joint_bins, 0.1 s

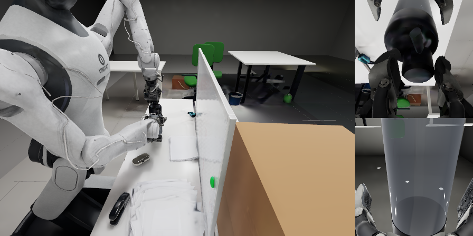R joints -58 -99 16 -58 105 22 0, 242 337 120, 1 96 -27, -100 1 -1, 120. L joints 109 55 -84 -138 22 -17 -29, 230 339 233, 0 14 -99, -100 0 0, 43. Camera 418 -589 646, -4 87 -49, 100 5 0

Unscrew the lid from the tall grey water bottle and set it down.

128 128 128 128 128 128 128 255 128 128 128 128 128 128 128 46
